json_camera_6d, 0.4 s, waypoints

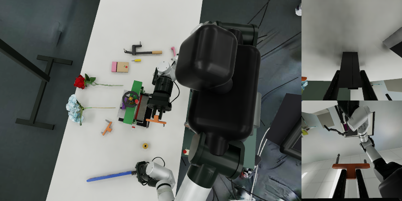R 28 72 916, -23 89 -41, 96 14 -23, 20. L -75 417 1157, -49 28 82, 18 96 -22, 42. Camera 1250, 0 -22 -97
{"right": {"position": [0.028, 0.072, 0.916], "rotation": [0.150, 0.443, 0.884, 0.962, 0.141, -0.234], "gripper": 0.020}, "left": {"position": [-0.075, 0.417, 1.157], "rotation": [0.852, -0.034, 0.523, 0.176, 0.959, -0.224], "gripper": 0.042}}

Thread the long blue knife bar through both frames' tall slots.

{"right": {"position": [0.028, 0.072, 0.916], "rotation": [0.149, 0.443, 0.884, 0.962, 0.142, -0.233], "gripper": 0.000}, "left": {"position": [-0.078, 0.420, 1.163], "rotation": [0.852, -0.033, 0.522, 0.174, 0.959, -0.224], "gripper": 0.000}}
